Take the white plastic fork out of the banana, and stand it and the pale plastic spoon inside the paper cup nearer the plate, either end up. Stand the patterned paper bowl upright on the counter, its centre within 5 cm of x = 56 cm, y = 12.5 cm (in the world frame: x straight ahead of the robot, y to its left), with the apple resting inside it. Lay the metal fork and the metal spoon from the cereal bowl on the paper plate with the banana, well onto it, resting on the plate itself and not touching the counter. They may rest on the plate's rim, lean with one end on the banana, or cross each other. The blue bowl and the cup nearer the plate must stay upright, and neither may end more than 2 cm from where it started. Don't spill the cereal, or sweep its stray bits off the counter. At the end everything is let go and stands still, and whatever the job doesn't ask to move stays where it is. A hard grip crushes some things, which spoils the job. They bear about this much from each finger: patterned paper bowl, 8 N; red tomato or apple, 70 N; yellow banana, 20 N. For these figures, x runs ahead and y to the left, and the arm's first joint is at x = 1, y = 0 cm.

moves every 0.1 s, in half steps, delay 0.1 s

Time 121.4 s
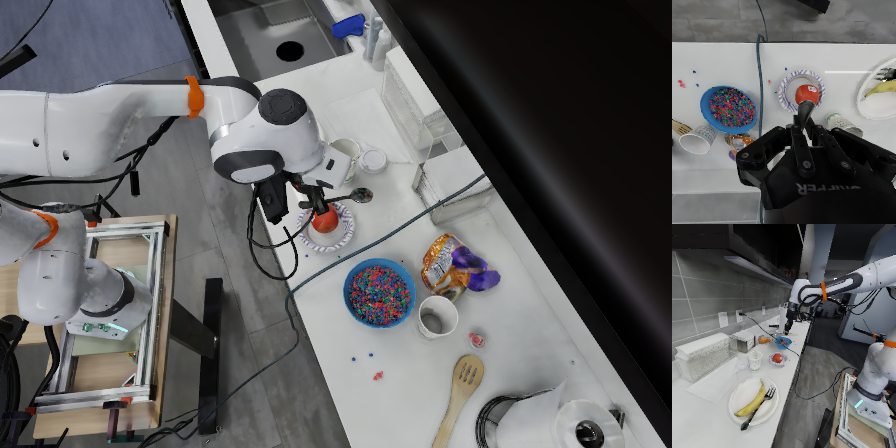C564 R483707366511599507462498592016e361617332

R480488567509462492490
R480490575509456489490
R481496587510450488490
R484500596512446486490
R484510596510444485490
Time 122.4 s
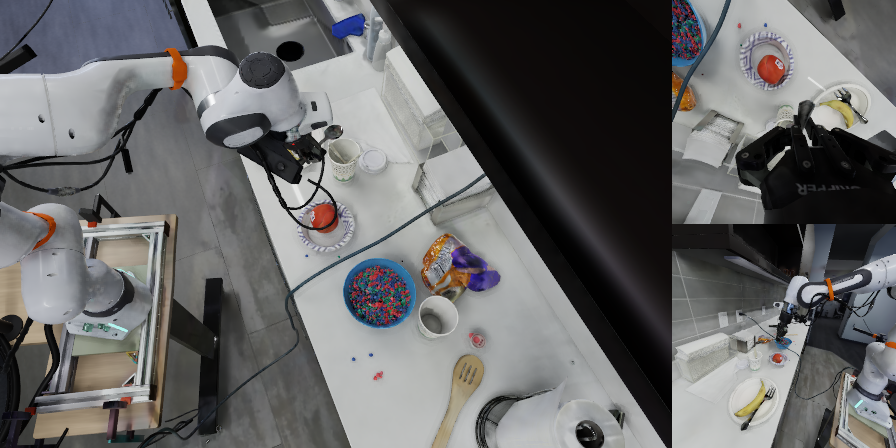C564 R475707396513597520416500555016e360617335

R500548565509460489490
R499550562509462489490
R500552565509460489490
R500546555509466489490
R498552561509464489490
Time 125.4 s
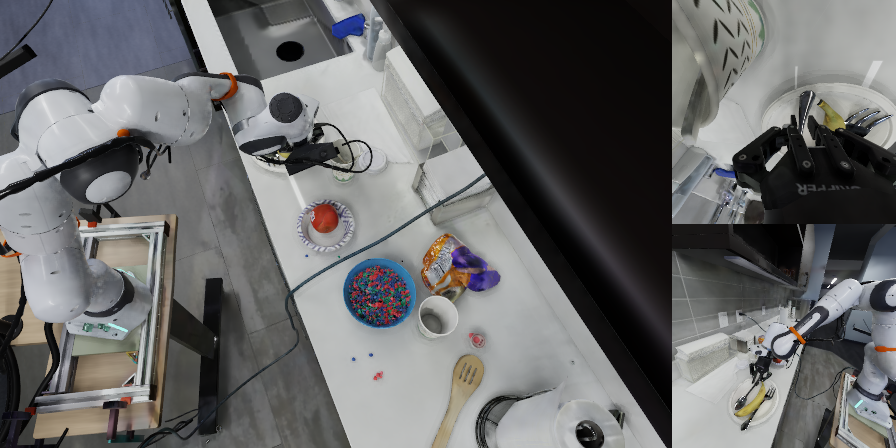C564 R469757439503593537406516469027e391632354

R500482500
R496460499
R485424495
R474392488
R457368479502502501540
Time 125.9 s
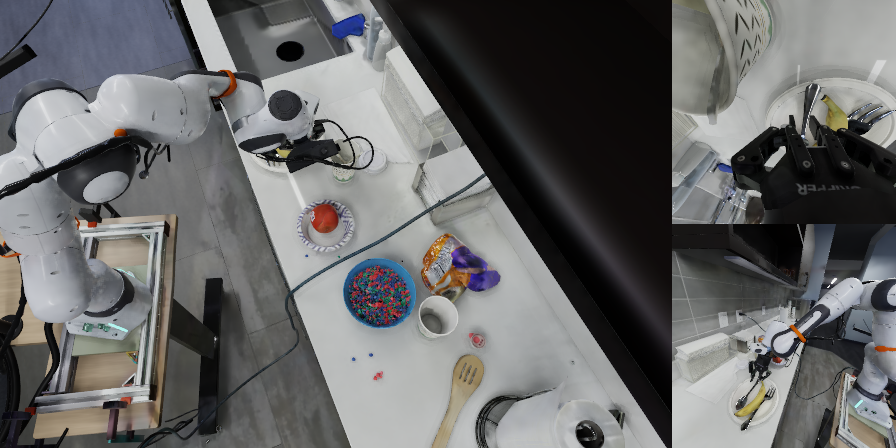C564 R470752441505592539407518468029e390631353

R445358472500502503540
R433362464499504504540
R430372459497504503540
R434398460496506505537
R443420462496506505528
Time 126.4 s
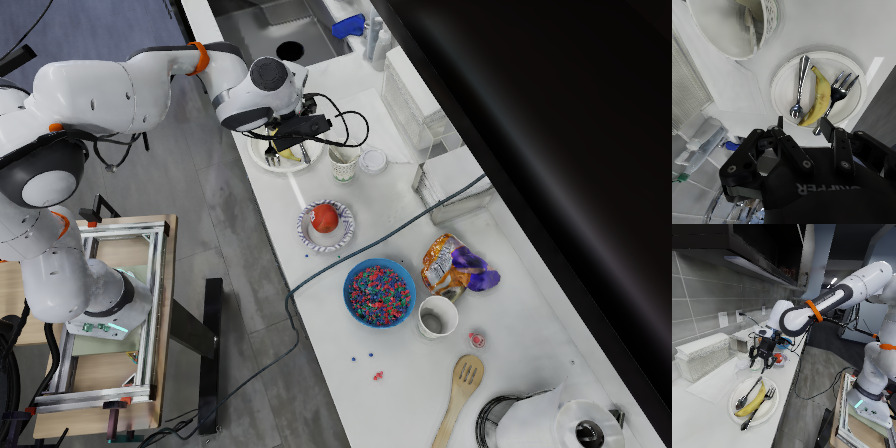C564 R464727440504591540407519467066e376623347

R458456466496506505518
R469482471497504503508
R478500476497504503500
R483508480497504503500
R484506481497504503500
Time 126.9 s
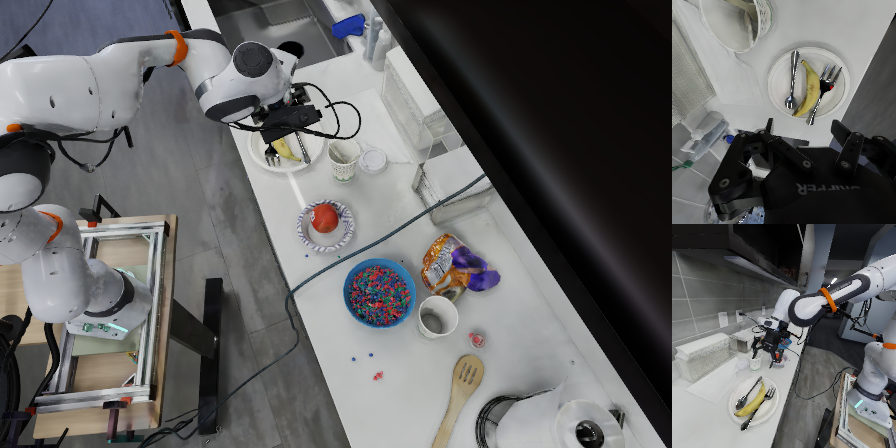C564 R460719438505592540407519467089e368620343

R487502484497504503500
R489500485
R491496489
R492496494
R494496498
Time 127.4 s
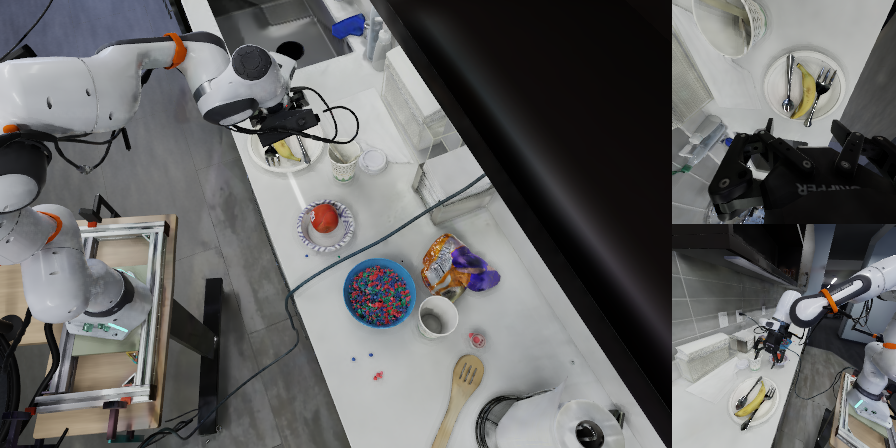C564 R458720436504592539407517469089e367619343

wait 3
R504502501
R504502501
R503502503
R503502503
R503502503
R503502503
R503502503
R503502503
R503502503
R503502503
hold
hold
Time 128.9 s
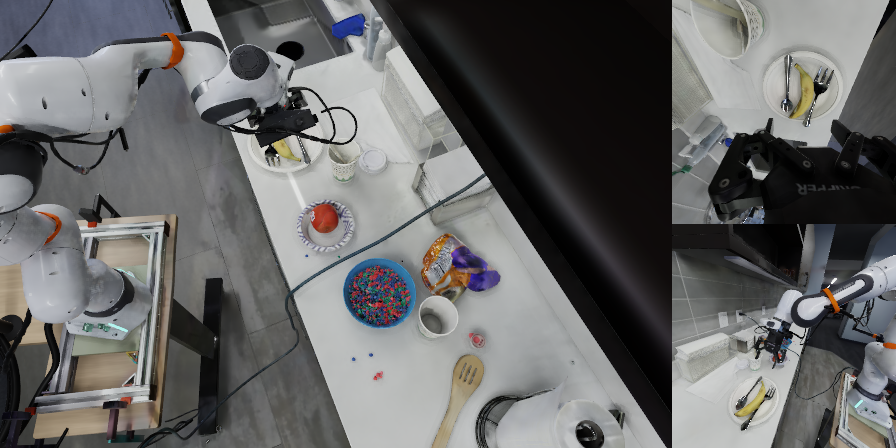C564 R457720435504592539406517469089e366619342

hold
R503498503
R503498503
R503498503
hold
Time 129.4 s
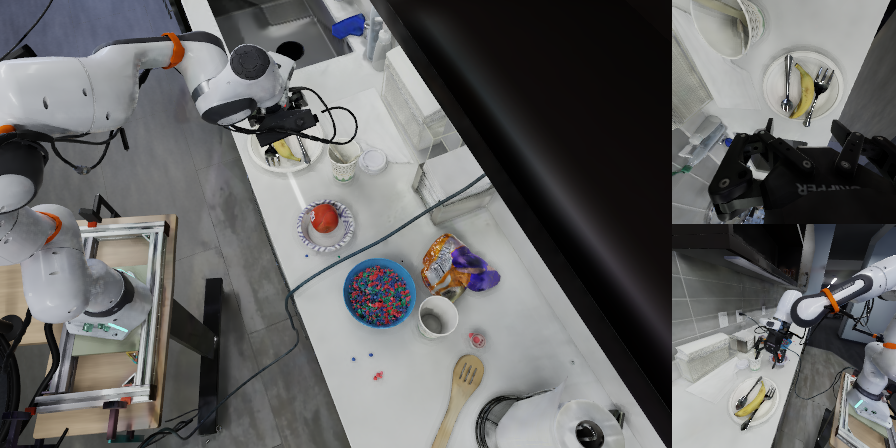C564 R458720435504592539406517469089e366619342

done
